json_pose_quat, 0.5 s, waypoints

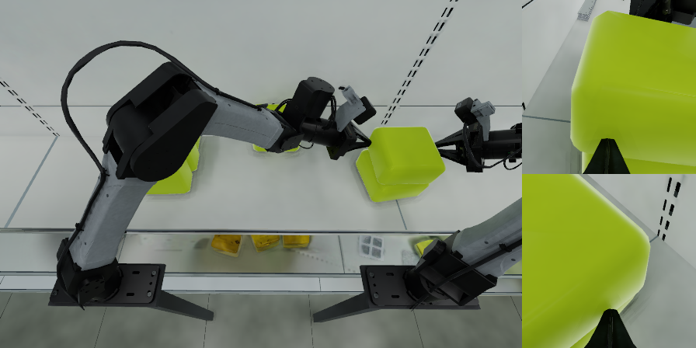R 278 -389 96, 38 70 -61, 82 -56 -13, 0. L 297 -238 97, 2 -94 -33, -98 -8 18, 0. Camera -83 -3 565, 53 1 -85, 1 -100 -1
{"right": {"position": [0.278, -0.389, 0.096], "rotation": [0.257, -0.807, -0.391, -0.361], "gripper": 0.000}, "left": {"position": [0.297, -0.238, 0.097], "rotation": [0.443, 0.635, -0.513, 0.370], "gripper": 0.000}}

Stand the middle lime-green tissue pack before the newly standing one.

{"right": {"position": [0.277, -0.368, 0.108], "rotation": [0.266, -0.807, -0.377, -0.368]}, "left": {"position": [0.283, -0.255, 0.108], "rotation": [0.448, 0.627, -0.517, 0.372]}}
